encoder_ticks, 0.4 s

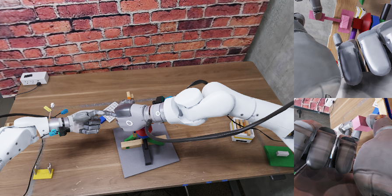R joints 1 -47 -57 -130 -82 44 19, 488 70 272, 86 9 -50, 7 -100 -6, 12, tips -52 -155 227, -51 -174 227, -26 -147 133, -5 -150 127, 11 -158 120. L joints 16 65 55 -82 -73 20 -53, 494 142 254, -51 -82 27, 36 -48 -80, 56, tips -80 136 218, -79 203 218, -34 149 119, -14 153 120, 4 157 115. Camera 41 66 873, 64 -10 -76, -15 -99 0
2062,1508,1397,570,1119,2549,2263,12,-52,-155,227,-51,-174,227,-26,-147,133,-5,-150,127,11,-158,120,2225,2782,2679,1111,1217,2276,1440,56,-80,136,218,-79,203,218,-34,149,119,-14,153,120,4,157,115

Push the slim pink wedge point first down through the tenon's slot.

2046,1504,1390,570,1094,2541,2250,0,-52,-155,227,-51,-174,227,-26,-147,132,-5,-150,127,11,-158,120,2225,2782,2679,1111,1217,2276,1440,59,-80,136,218,-79,202,218,-34,149,120,-14,153,120,4,157,115
